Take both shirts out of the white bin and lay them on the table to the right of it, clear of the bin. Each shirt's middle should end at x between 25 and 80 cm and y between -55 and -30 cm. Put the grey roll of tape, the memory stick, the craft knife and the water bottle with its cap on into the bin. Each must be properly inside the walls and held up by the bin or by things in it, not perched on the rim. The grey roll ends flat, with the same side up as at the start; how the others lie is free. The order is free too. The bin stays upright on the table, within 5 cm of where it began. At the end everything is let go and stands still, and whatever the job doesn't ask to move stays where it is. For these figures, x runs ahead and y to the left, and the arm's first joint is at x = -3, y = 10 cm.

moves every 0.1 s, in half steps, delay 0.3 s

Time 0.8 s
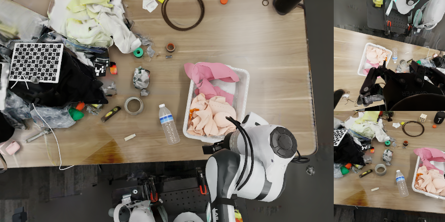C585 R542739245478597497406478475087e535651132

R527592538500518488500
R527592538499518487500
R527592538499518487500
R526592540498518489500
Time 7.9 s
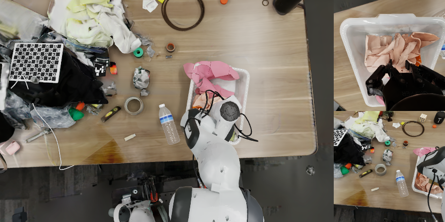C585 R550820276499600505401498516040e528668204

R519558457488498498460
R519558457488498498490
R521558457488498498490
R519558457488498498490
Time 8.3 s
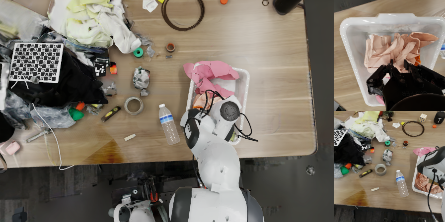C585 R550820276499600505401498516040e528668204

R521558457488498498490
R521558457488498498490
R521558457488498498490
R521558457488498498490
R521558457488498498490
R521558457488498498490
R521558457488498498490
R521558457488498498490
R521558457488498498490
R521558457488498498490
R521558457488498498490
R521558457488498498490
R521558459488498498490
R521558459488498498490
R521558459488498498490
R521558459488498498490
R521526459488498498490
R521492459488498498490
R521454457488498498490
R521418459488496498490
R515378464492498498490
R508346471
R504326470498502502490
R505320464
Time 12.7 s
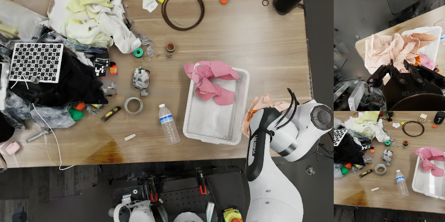C585 R603769265501600502404500528040e538653177

R585546483496498501490
R581558484496498501490
R570570488496496501490
R563580493
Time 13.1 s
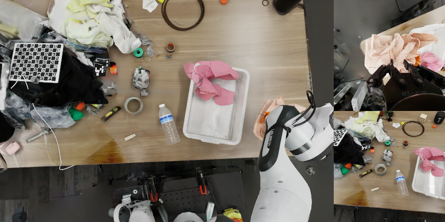C585 R616773263501600502405500530040e541657184

R552588496
R544592497
R537592497
R533592499
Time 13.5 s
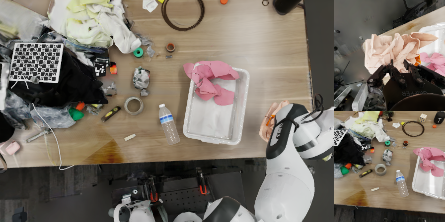C585 R626784260500600500405500531040e545663193

R531590498
R529590500
R525584499
R522574501
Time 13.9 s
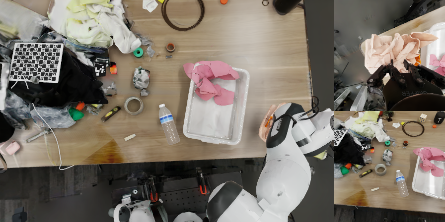C585 R629799260500600500405500531040e549670200

R518562502
R516538503
R514528503
R512522502
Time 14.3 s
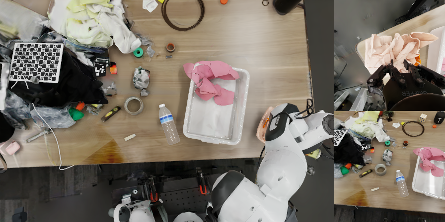C585 R630810259500600499405500531040e552676205

R512520502
R512520500
R512518500
R510518500
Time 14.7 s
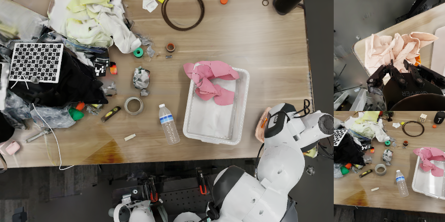C585 R631816260500600499405501530040e554679208

R510518500
R511520498
R511516498
R511514498
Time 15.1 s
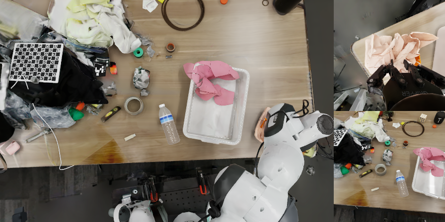C585 R631819260500600499405500530040e555681209

R511510498
R511508498
R511508498
R511506498
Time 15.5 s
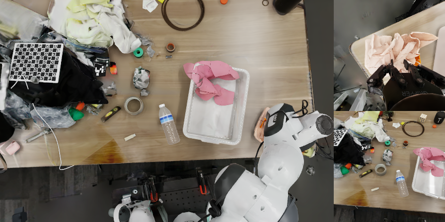C585 R631820260500600499405500530040e555681209

R511506498
R509506498
R505504497
hold
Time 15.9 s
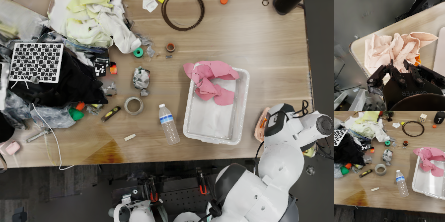C585 R632820260500600500404500529040e556682209

hold
hold
hold
hold
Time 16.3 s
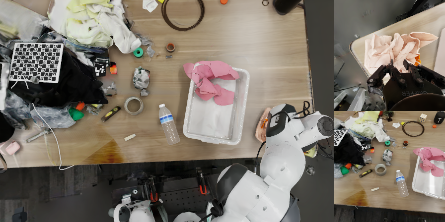C585 R633821260500600500404500528040e556682209

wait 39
R500498500500500500540
R500498500500500500540
R500496500500500500540
R500494502500500500540
R498458508500500500531
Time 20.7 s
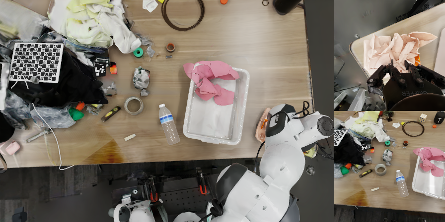C585 R632821259500600500404500529048e556682209

R496422509500500500522
R477390522500498500513
R457370528500498502505
R433394537
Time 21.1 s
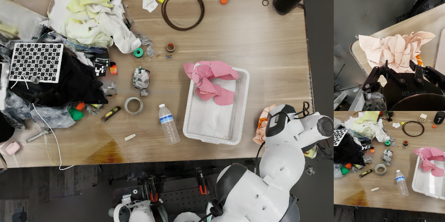C585 R633819259501600500404501529083e555680208

R416426540
R410464541
R410488539497498504500
R414498540
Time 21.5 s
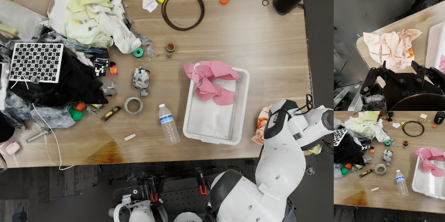C585 R627804266501600501404501529087e549674205

R418498542498496502500
R421496547
R420496549
R422496551
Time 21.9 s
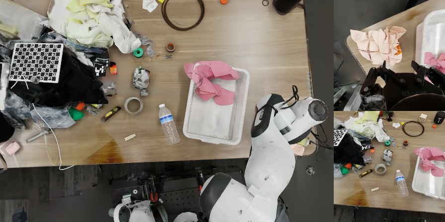C585 R614804273500600500404500528087e544672205

R422496551500496498500
R424498554
R426498554
R425500556
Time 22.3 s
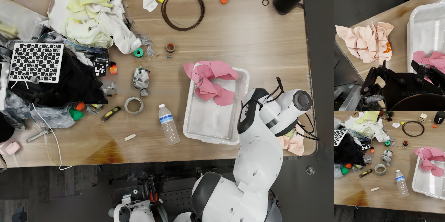C585 R602804281499600500404499527087e539672207

R427502558
R430504561500496498500
R432504564
R433506566
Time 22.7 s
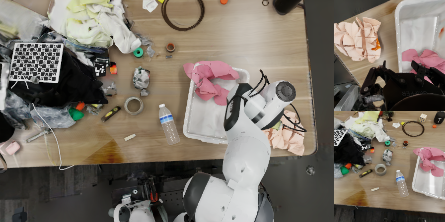C585 R590805287499600500404499526087e535672208

R433510566
R433510568
R433512568498496498500
R431512567
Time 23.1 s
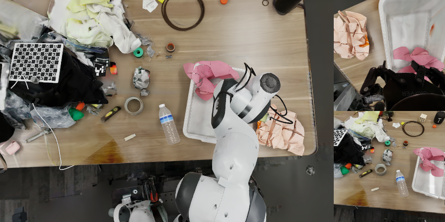C585 R577805296499600501403499525087e530673209

R431510566
R453508550
R458506546
R463506541
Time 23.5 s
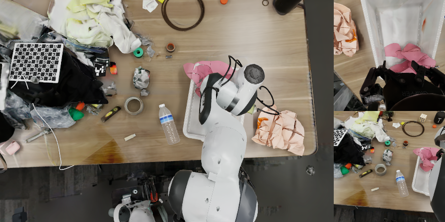C585 R567806303500600502403499524087e527676212

R463506541
R473504533
R476504530
R478504526496496499500
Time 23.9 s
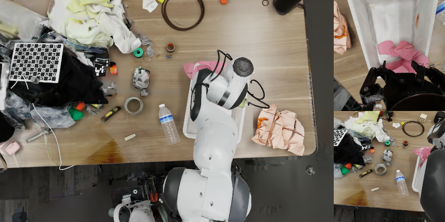C585 R558807310500600502403499524087e524678214

R481504525
R481504525
R483502523
R483502521
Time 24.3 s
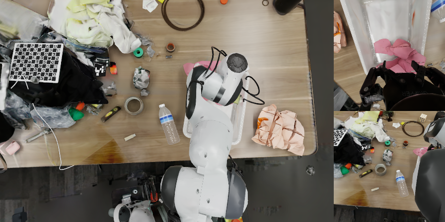C585 R555807312500600502403500524087e522680215

R483502521
R484502519
R489502516
R495502513
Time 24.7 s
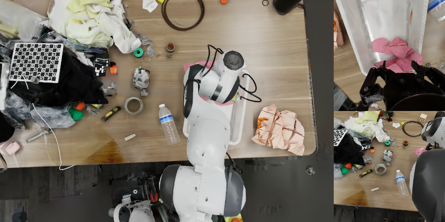C585 R552808315500600502403500523087e521681216

R498502510
R500502508
R500500508
R500500508
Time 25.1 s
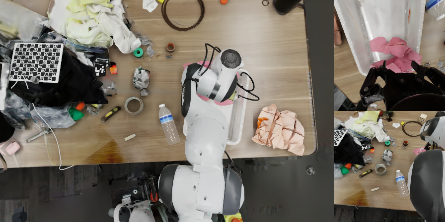C585 R550808316500600502403500523087e521682217

R500500508
R501502506
R501502504
hold
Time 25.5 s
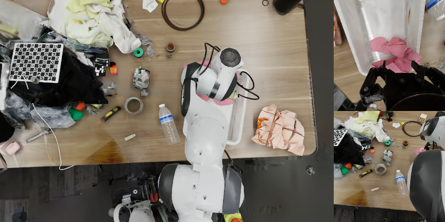C585 R550808316501600501403500523087e521682217

hold
hold
hold
hold
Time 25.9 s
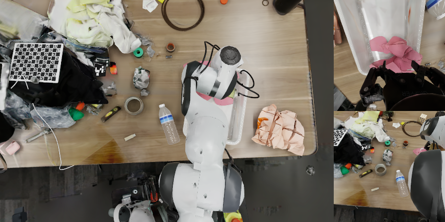C585 R551808317500600500403500523087e521683218

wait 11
R502518502500490500500
R505540507500482500500
R504562509500482500500
R508582510500486500500
R511588515502492498500
R510582518504494499500
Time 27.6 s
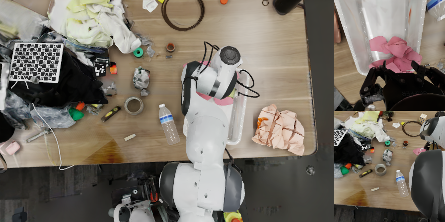C585 R550810316500600499402500519087e522685219

R508570520504494501500
R506550522504496501500
R509548518
R511552515
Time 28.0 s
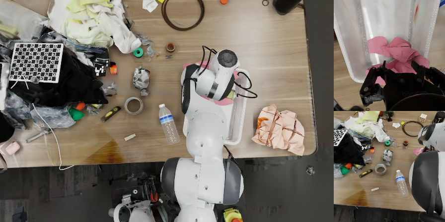C585 R550820316500600498401501516087e522689221

R512554511
R514558511
R514558509
R514558511
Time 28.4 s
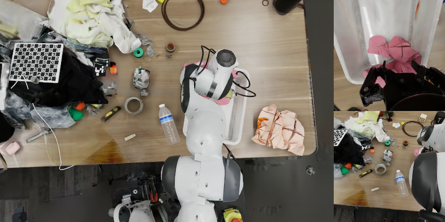C585 R549821317500600498401500516087e523691222

R512554513
R512550511
R514548509
R515548507
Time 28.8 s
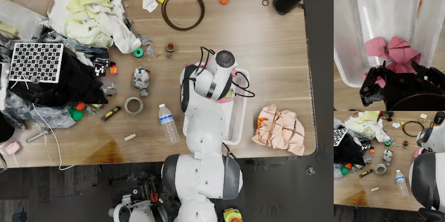C585 R549824317500600498401501516087e523693223

R515546507
R515546507
R515546507
R515546507
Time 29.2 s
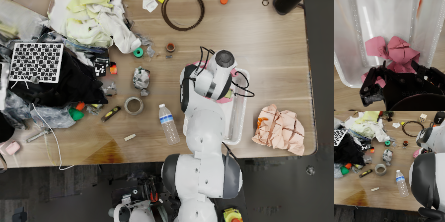C585 R549825317500600498401500516087e523693223

R515544507
R515544507
R515544507
R515544507
R515544507
R515544507504498501460
R515544507504498501460
R515544507504498501460
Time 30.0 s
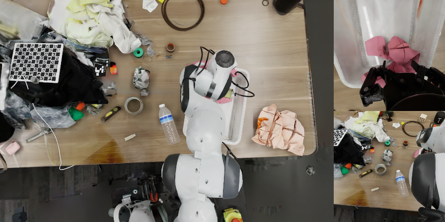C585 R549825317500600498401500516087e523693223

R520552500502498498460
R521558496500498498460
R514568491500498500460
R508574489498496500460
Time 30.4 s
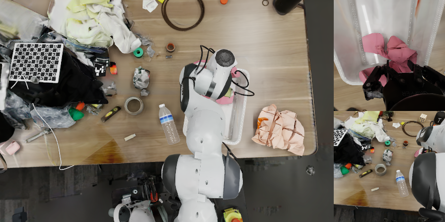C585 R549822319500600500401500516062e523692223

R503578486498496500463
R501580486498496500472
R496576489498496500482
R492572488496496499485
